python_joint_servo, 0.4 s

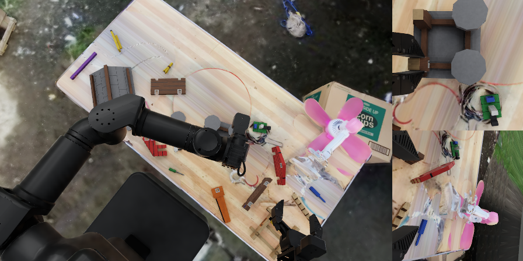R joints 5 -14 -21 -138 12 75 48, 473 -354 131, 76 19 -61, 23 -97 -2, 108. L joints -82 10 -94 -77 167 0 82, 478 -65 80, 0 1 -100, 35 -94 -1, 24. Camera 342 -12 985, 14 11 -98, 62 -78 0
right.servo_j([0.088, -0.242, -0.373, -2.408, 0.201, 1.308, 0.841])
right.gripper.move(0.108)
left.servo_j([-1.432, 0.182, -1.648, -1.344, 2.914, -0.001, 1.422])
left.gripper.move(0.024)

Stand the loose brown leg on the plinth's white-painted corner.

left.servo_j([-1.426, 0.179, -1.650, -1.340, 2.909, 0.000, 1.415])
left.gripper.move(0.000)
